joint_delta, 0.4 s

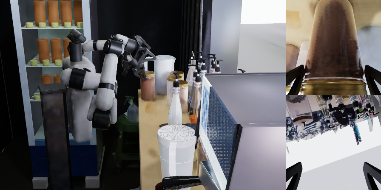R joints 14 68 111 -140 26 -48 -92, 279 -244 419, 93 3 -38, 9 95 30, 89. L joints 39 111 76 -123 -54 -60 -14, 449 259 146, 53 -20 -82, 35 94 0, 89. Camera -304 -1635 767, 34 87 -34, 93 -36 0

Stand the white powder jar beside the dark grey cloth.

L461451529492549423470501
